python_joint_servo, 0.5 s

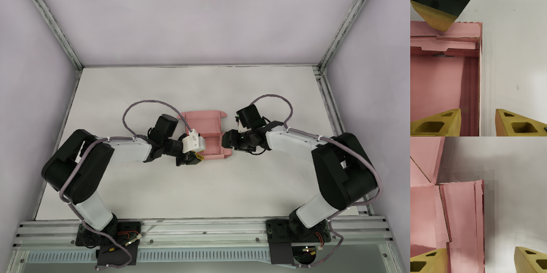R joints 28 93 49 -19 -10 32, 306 -111 42, 31 37 -88, 1 -92 -39, 48. L joints -33 100 44 7 40 38, 262 6 51, 6 -81 -59, -100 -7 -1, 23. Camera -112 -5 852, 49 -1 -87, -2 -100 0
right.servo_j([0.483, 1.624, 0.856, -0.331, -0.178, 0.567])
right.gripper.move(0.048)
left.servo_j([-0.576, 1.752, 0.761, 0.120, 0.696, 0.666])
left.gripper.move(0.023)

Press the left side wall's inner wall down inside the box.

right.servo_j([0.457, 1.592, 0.773, -0.184, -0.269, 0.579])
left.servo_j([-0.576, 1.782, 0.761, 0.123, 0.696, 0.666])
left.gripper.move(0.006)
